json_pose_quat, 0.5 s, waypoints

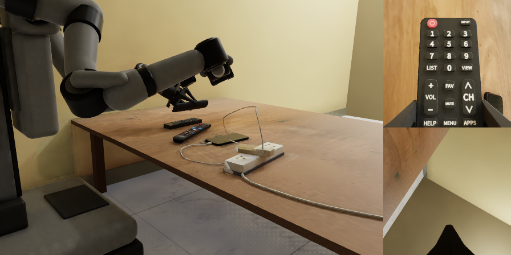R 432 -313 264, 73 63 -26, -11 49 87, 0. L 596 9 95, 71 -49 -50, 5 -68 73, 44. Camera -258 -1025 341, 62 75 -25, 77 -64 0
{"right": {"position": [0.432, -0.313, 0.264], "rotation": [0.373, 0.159, 0.778, 0.480], "gripper": 0.000}, "left": {"position": [0.596, 0.009, 0.095], "rotation": [0.359, 0.849, 0.176, 0.344], "gripper": 0.044}}

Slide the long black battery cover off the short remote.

{"right": {"position": [0.470, -0.262, 0.251], "rotation": [0.270, 0.277, 0.777, 0.497]}, "left": {"position": [0.598, 0.015, 0.113], "rotation": [0.488, 0.780, 0.229, 0.317], "gripper": 0.000}}
